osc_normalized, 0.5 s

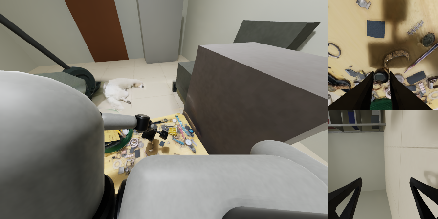R -250 -452 -122, -99 -1 -11, 11 -1 -99, 89. L 355 142 58, -2 1 -100, -95 30 2, 28. Base. Camera 64 59 629, 70 -1 -71, 0 -100 1

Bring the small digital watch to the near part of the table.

[0.000, 0.000, 0.000, 0.000, 0.000, 0.000, -0.98, -0.357, -0.126, 0.002, 0.009, -0.002, -0.342, 0.53, 0.000, 0.000, 0.000]
